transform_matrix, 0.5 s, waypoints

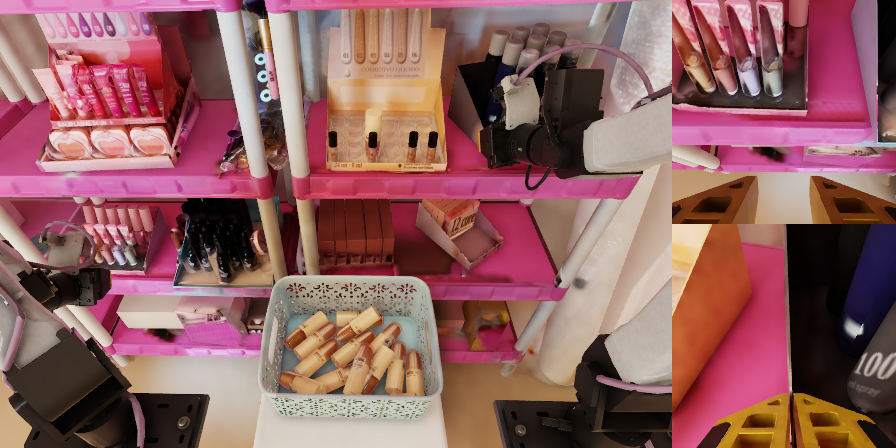R 438 -239 334, 84 27 -46, 31 -95 1, 2. L 304 504 105, 76 0 -65, 0 -100 0, 26. Camera -168 -4 740, 70 4 -71, 3 -100 -3
right matrix: 0.438 0.312 0.843 0.438 0.156 -0.950 0.270 -0.239 0.885 0.013 -0.465 0.334; gripper: 0.002
left matrix: 0.649 0.002 0.761 0.304 0.002 -1.000 0.001 0.504 0.761 0.001 -0.649 0.105; gripper: 0.026

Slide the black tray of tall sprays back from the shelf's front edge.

right matrix: 0.476 -0.022 0.879 0.413 -0.009 -1.000 -0.021 -0.235 0.879 0.002 -0.476 0.333; gripper: 0.000
left matrix: 0.650 0.003 0.760 0.304 0.004 -1.000 0.000 0.504 0.760 0.003 -0.650 0.105
